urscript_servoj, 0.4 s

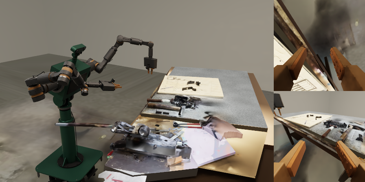R joints 40 81 132 115 -21 -60 -41, 542 10 157, 72 68 -18, 69 -73 -1, 41. L joints -85 55 97 -65 27 -80 -47, 604 609 117, 0 0 -100, -92 39 0, 33. Base. Camera 1324 -1619 774, -34 88 -34, 93 36 0
servoj([0.6921, 1.4131, 2.3092, 2.0155, -0.3666, -1.0529, -0.7069]) # right
rq_move(111) # right
servoj([-1.4795, 0.9618, 1.6892, -1.1349, 0.4660, -1.4010, -0.8234]) # left
rq_move(140) # left
set_base([0.000, 0.000, 0.0000])

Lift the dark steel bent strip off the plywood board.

servoj([0.6921, 1.4122, 2.3106, 2.0161, -0.3666, -1.0538, -0.7107]) # right
rq_move(113) # right
rq_move(143) # left
set_base([0.009, 0.016, -0.0289])
